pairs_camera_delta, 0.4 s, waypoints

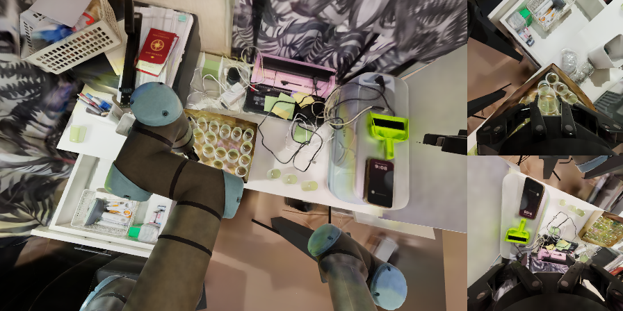R 453 -41 374, -16 -26 95, -99 10 -14, 88. L -153 -19 583, -8 21 97, -57 -81 12, 42. Camera 722, 8 -20 -98

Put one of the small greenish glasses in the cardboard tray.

L: position x=+49 y=+26 z=+6 rotation rx=-0.1 ry=+0.1 rz=+0.0 grip=-40
